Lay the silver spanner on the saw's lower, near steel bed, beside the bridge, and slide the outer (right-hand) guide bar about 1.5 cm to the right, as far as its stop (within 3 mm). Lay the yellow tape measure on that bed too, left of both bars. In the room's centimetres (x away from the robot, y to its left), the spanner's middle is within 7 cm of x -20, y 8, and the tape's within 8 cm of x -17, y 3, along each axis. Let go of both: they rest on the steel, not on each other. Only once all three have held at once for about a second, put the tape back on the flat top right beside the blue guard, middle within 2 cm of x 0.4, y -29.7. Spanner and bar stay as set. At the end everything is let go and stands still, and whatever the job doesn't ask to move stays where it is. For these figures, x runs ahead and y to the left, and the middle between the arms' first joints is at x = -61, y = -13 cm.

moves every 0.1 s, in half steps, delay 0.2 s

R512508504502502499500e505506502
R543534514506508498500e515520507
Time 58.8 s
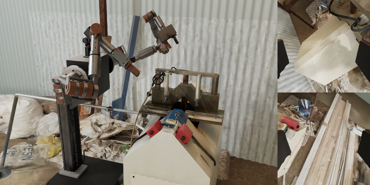C520 R501597588574562475501462407072e446607553 L570596782554581477424534444072e548599840

R580570527508514497500e529540515
R605606539509516497500e540558522
R616638552511516494500e544574527
R614662563508514493500e541584532
R598676577507508491500e538590535
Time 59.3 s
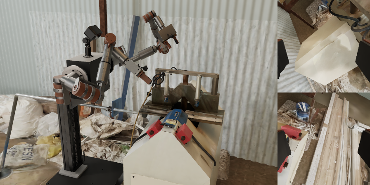C520 R520613595575560471488469406072e452616557 L570596782554581477425534444072e548599840

R574678588509500488500e529592534
R552668592507494489500e520586533
R527648588508490493500e513572529
R511614572507490495500e506556523
R502570542504494499500e503534514
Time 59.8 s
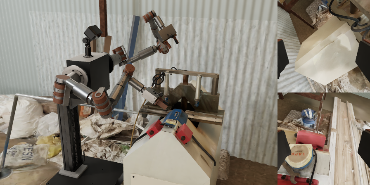C520 R542657618581552474483480404072e460638565 L570596782554581477425534444072e548599840

R498528513e499514504
R500508500
hold
hold
hold
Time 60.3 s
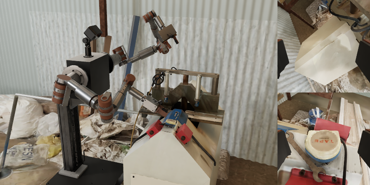C520 R543669626583552479487482402072e461645568 L570596782554581477425534444072e548599840

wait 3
R506506498
R511512496
R513514495498502501500
R513516495
R511514496
R506508498
R506508498498502501500e503490501
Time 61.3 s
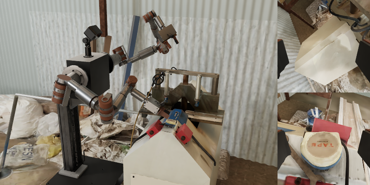C520 R546672625583551478485482403072e461646569 L570596782554581477425534444072e548599840

R509510497e503490501
R509508497
R509510497
R506508498
R504506499
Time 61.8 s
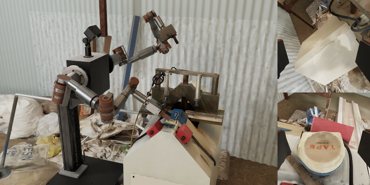C520 R549674624583551477485481403072e461646569 L570596782554581477425534444072e548599840

R506508498
R506508498
R504506499
R504506499
R504506499
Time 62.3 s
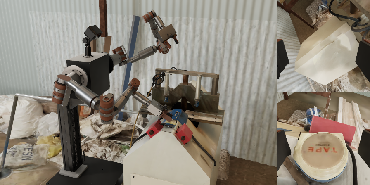C520 R550676623583551477485481403072e461647569 L570596782554581477425534444072e548599840

R504506499e503492501
R502504499e503490501
R502502499497502499500
R503504501
R503504501
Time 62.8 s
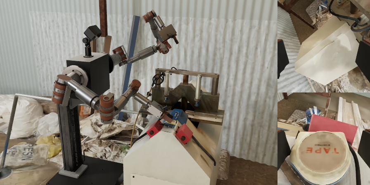C520 R551678623583551477485481403072e461646569 L570596782554581477425534444072e548599840

R504504499
R504504499
R502504499
R502504499
R502504499
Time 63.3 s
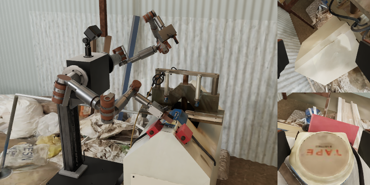C520 R552678623583551476484480403072e461647570 L570596782554581477425534444072e548599840

R502504499
R502504499
hold
hold
hold
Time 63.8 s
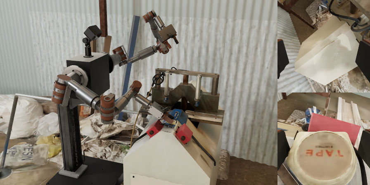C520 R552679623583551476484480403072e461647570 L570596782554581477425534444072e548599840

hold
R500500500500498500492
R500500500500500500492
R500500500500500500484
R500500500500500500484
R500500500500500500484
R501500502500498500492
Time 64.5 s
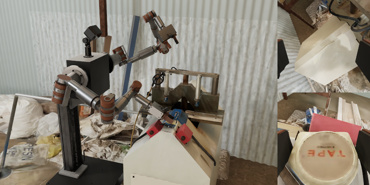C520 R552679623583551476484480403065e461647570 L570596782554581477425534444072e548599840

R499500498500500500492
R500500500500500500492
hold
R500494500
R500488500
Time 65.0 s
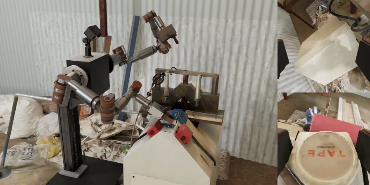C520 R552679623583551476485480403065e461647570 L570596782554581477425534444072e548599840

R500482500
R500476500
R500474500
R502474499
R502478499
R500482500
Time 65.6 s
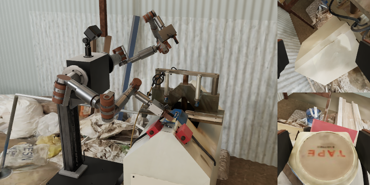C520 R552675624583551477485480403065e462645570 L570596782554581477425534444072e548599840

R500490500
hold
hold
hold
R503500508e503500503
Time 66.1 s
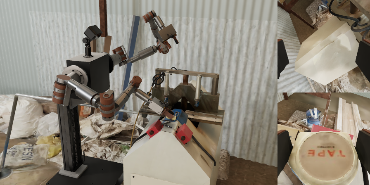C520 R552672624583551477485480403065e462643570 L570596782554581477425534444072e548599840

R508498527501492497490e506496506
R515496554504482492490e506490506
R517496577505476490490e510484511
R515498601505470490490e514480516
R510498617507464489490e518476519
R500500630507460489490e516472520
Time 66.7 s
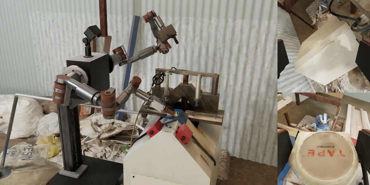C520 R555671637588547491498484401065e464640571 L570596782554581477425534444072e548599840

R487506636507456491490e516468522
R472512642508452493490e516464522
R458516636507452495490e516462522
R444522627506450498490e514462522
R432528614504452501490e512462521
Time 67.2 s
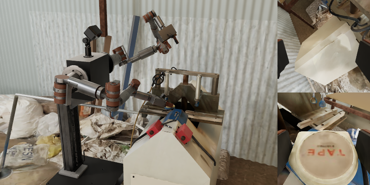C520 R552673675587538533539491408065e468632577 L570596782554581477425534444072e548599840

R426532597502456506490e513462523
R423534581501458508490e510464522
R426532561501462508490e507466519
R432532546500468506490e506470517
R443526531500476506490e505476515
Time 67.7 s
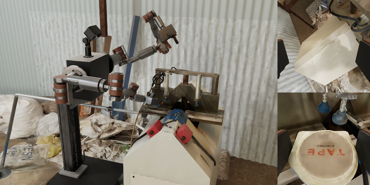C520 R532681703562538568575496434065e471622583 L570596782554581477425534444072e548599840

R458520519498482505490e504482511
R477512508499490503490e502490506
R492504503e501496502
hold
hold
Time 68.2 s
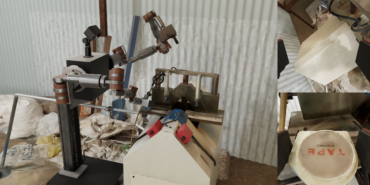C520 R520687709547542578585500448065e473617586 L570596782554581477425534444072e548599840

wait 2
R505500507
R509502514
R510502522
R511502526
R509502518
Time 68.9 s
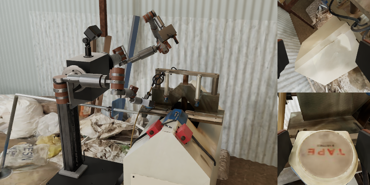C520 R522687711547541578585500448065e473617588 L570596782554581477425534444072e548599840

R508502516
R512502521
R509502518
R509502518
R512502521
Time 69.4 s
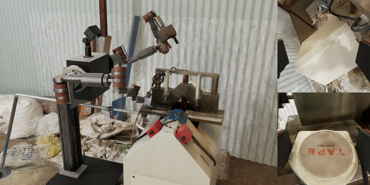C520 R525687716547541578586499448065e476617594 L570596782554581477425534444072e548599840

R508502516
R509502518
R513502523
R508502516
R508502516
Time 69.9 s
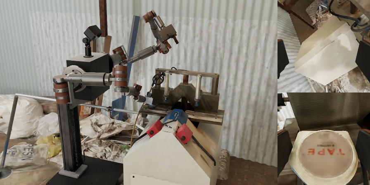C520 R528687721547541578586499448065e477618599 L570596782554581477425534444072e548599840

R511502524
R507502519
R509502518
R512502521
R508502516
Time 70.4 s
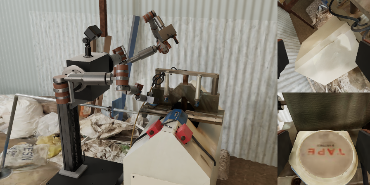C520 R530688726547541578586499448065e479618605 L570596782554581477425534444072e548599840

R509504514
R512506515500502500490
R509506514
R510506509500504500490
R512508504498506501490
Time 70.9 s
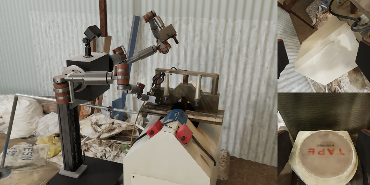C520 R533689731548541578585499448065e480618610 L570596782554581477425534444072e548599840

R510510503
R509508501500504500490
R507506502
R503506501
R504506501500502500490
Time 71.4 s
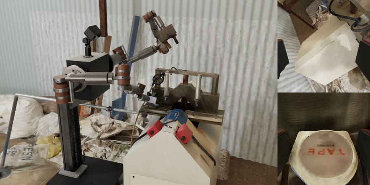C520 R536691731551542575583500444065e480620612 L570596782554581477425534444072e548599840

R506508500
R504508501500502500490
R504506501
R504504501
R504504501500502500490
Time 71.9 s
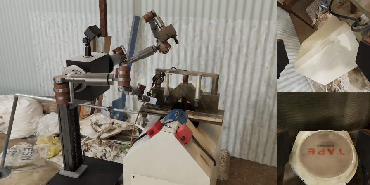C520 R537693732552542574582500443065e481622613 L570596782554581477425534444072e548599840

R503504501
R502504499
R502504499
R502504499
R502504499
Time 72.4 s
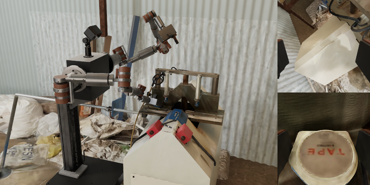C520 R538694732553542574581500442065e481623613 L570596782554581477425534444072e548599840

R501504502500502500490
R501504502
R500506500
R502506499
R502504499
